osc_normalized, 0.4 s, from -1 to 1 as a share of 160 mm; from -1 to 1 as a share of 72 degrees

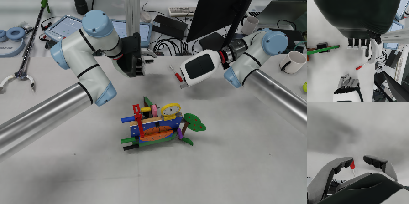R 739 -229 56, 30 20 -93, -38 92 7, 24, tips 25 110 202, 29 146 205, 11 102 144, -14 105 142, -31 108 141. L 813 -77 157, 28 -93 -25, 11 29 -95, 24, tips -29 101 210, -31 139 211, -15 98 148, 10 103 143, 26 109 141. Camera 189 -13 804, 52 -6 -85, -5 -100 4

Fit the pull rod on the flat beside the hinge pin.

[0.212, 0.010, -0.011, 0.007, -0.094, 0.022, 0.35, 0.000, 0.000, 0.000, 0.000, 0.000, 0.000, 0.000, 0.000, 0.000, 0.000, 0.000, 0.000, 0.000, 0.000, 0.000, 0.000, 0.000, 0.000, 0.000, 0.000, 0.000, 0.37, 0.000, 0.000, 0.000, 0.000, 0.000, 0.000, 0.000, 0.000, 0.000, 0.000, 0.000, 0.000, 0.000, 0.000, 0.000]
